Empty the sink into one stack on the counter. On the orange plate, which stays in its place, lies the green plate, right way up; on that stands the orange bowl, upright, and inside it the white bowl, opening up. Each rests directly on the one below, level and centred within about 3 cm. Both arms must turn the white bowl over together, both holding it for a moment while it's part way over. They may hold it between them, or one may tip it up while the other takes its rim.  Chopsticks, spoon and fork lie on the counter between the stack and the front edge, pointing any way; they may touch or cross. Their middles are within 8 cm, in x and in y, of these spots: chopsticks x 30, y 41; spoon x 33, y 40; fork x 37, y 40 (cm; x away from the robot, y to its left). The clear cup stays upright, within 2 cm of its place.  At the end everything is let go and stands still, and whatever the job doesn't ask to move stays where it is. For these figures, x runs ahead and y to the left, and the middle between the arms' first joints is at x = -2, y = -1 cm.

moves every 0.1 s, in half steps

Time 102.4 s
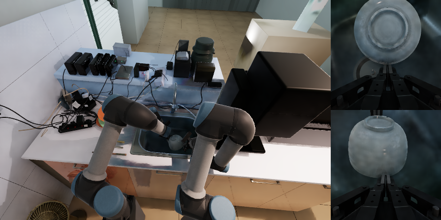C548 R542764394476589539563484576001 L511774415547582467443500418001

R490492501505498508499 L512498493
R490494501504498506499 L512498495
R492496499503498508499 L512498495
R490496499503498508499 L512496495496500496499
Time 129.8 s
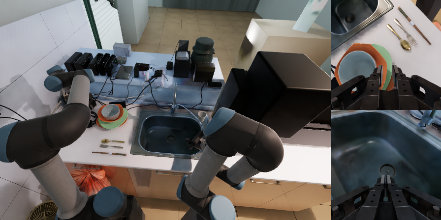C548 R542730387448564557567490573008 L380682414542590484439515422025

R497440482502500500540 L514438445500500500540
R499464490502500500540 L506474474500500500540
R498486494500500500540 L500504500498500498540
R498486494500500500540 L500504500498500498527
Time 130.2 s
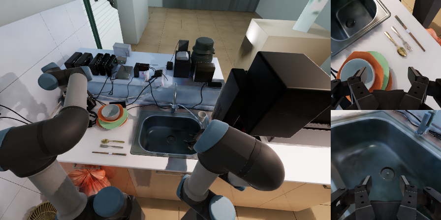C548 R542723385448564557567489573055 L381676409542589484439515422077

R498488494500500500536 L500504500498500500514
R498488496500500500524
R498490496500500500512
R500492496
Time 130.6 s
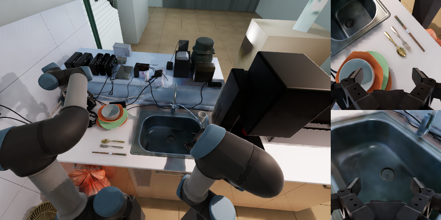C548 R542721384448564557567489573085 L381677409542589484439514422085

R500492496
R498492496
R498494496
R498494498
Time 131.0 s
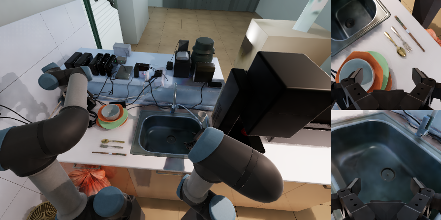C548 R542720384448564557567489573085 L381677409542589484439514422085

R498494498
R498494498
R498494498
R498494498
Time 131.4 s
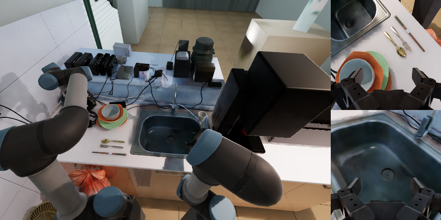C548 R542719383448564557567489573085 L381677409542589484439514422085

R498494498
R498494498
R500494498
R500494498
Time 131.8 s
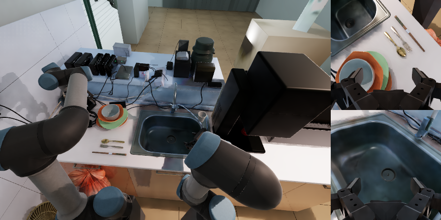C548 R542718383448564557567489573085 L381677409542589484439514422085

R500494498
R500496500
R500496500
hold
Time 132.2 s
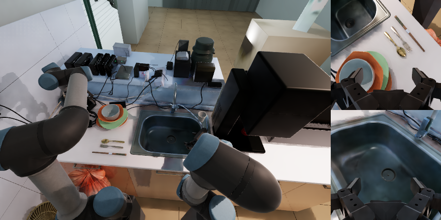C548 R542718383448564557567489573085 L381677409542589484439514422085

hold
hold
hold
hold
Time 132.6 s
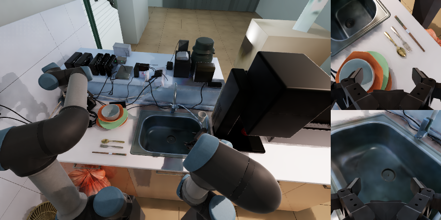C548 R542718383448564557567489573085 L381677409542589484439514422085

hold
hold
hold
hold
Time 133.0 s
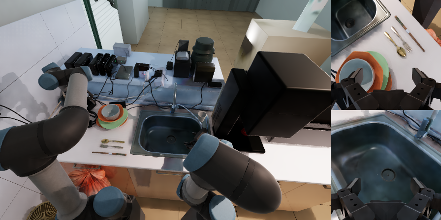C548 R542718383448564557567489573085 L381677409542589484439514422085

hold
hold
hold
hold
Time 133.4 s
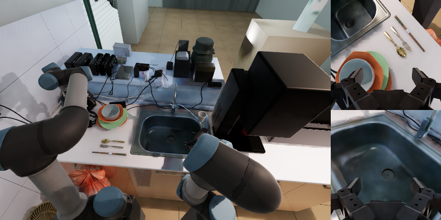C548 R542718383448564557567489573085 L381677409542589484439514422085

done
